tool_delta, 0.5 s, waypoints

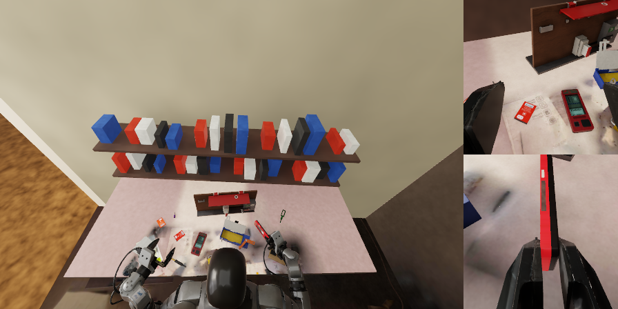R 223 988 339, -47 52 72, 84 1 54, 13. L -259 814 242, 40 24 88, 91 -2 -41, 80. Camera 1021, 2 72 70, 100 -3 0

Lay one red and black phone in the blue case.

R499503499499501502489
